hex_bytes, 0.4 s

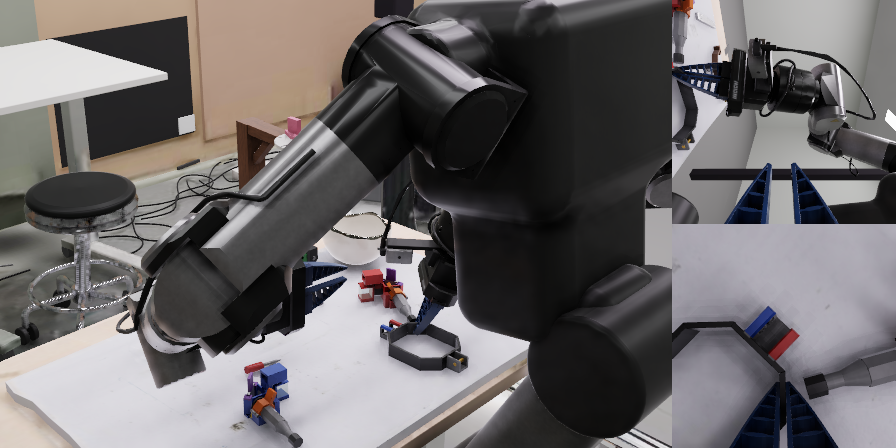R 137 754 1320, -37 93 0, -1 -1 100, 4. L 4 580 1163, 76 3 64, 2 -100 2, 14. Camera 768, 0 40 92, 100 0 0

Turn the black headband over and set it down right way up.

85D7BC8038137FC7C6FFF800800800800800800DF3
